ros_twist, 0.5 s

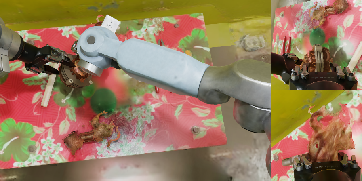R 581 104 53, 35 15 -92, -50 -81 -32, 73. L 527 172 107, -7 -55 -83, -7 83 -55, 55. Camera 121 34 1080, 31 -5 -95, -15 -99 0

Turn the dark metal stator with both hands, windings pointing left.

right_twist: {linear: {x: -0.032, y: -0.010, z: 0.022}, angular: {x: -0.01, y: 0.00, z: 0.45}}
right_gripper: {position: 0.032}
left_twist: {linear: {x: -0.062, y: -0.039, z: 0.021}, angular: {x: 0.00, y: 0.00, z: 0.45}}
left_gripper: {position: 0.013}
